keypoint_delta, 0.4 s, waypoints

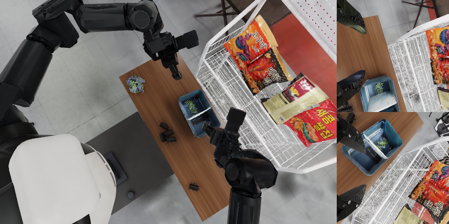R 217 823 91, 15 89 43, 95 0 -31, 81. L 48 824 356, 32 94 7, 22 0 -98, 91. Camera 1002, 0 98 18, 100 0 0

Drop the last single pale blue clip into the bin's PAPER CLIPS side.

R505498493490499503506501498 L500500500499499505501499496
